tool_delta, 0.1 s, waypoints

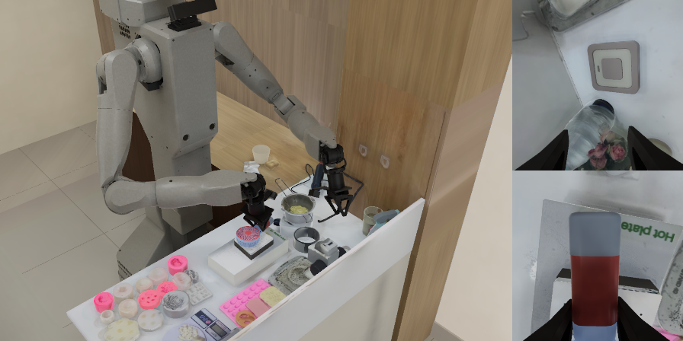R 11 1235 1445, 10 99 14, 83 0 -56, 34. L 300 1175 1454, 16 88 -44, -30 47 83, 47. Camera 1356, 0 56 83, 100 0 0

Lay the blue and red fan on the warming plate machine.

R499500501500500501528 L500500500499500500501
